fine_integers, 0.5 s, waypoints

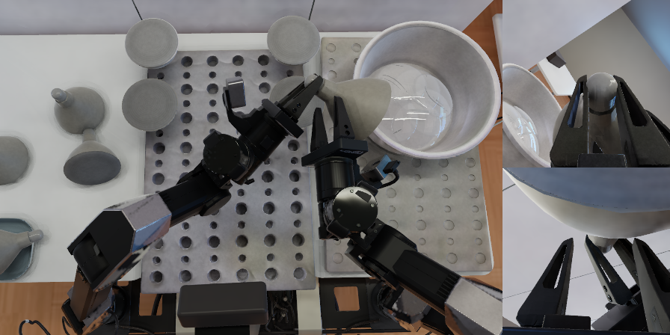R 331 -137 302, 100 3 -4, -5 39 -92, 50. L 374 -114 307, 67 -68 29, -51 -15 84, 23. Camera 126 -9 868, 20 -1 -98, -2 -100 1
33053,-13666,30211,-9475,13948,-8706,4975,37441,-11398,30657,13414,1951,10829,2263

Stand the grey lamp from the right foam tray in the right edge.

36425,-13886,29786,-9416,14092,-8790,4952,37434,-11406,30655,13415,1946,10825,0
